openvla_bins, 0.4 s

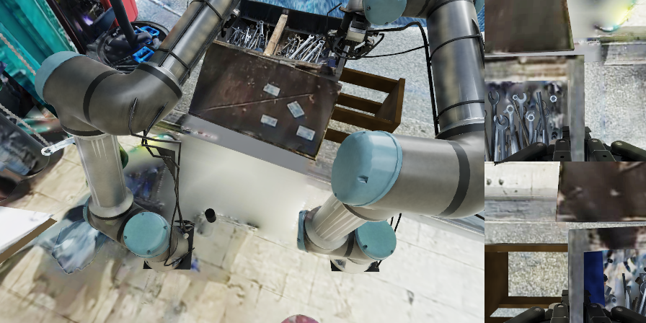R 305 -310 849, 1 45 89, -94 -29 16, 15. L -71 -429 916, 1 45 89, -93 -32 17, 15. Camera 977, 0 -46 -89

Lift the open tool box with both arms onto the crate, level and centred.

146 135 128 128 128 128 0 146 135 128 128 128 128 1
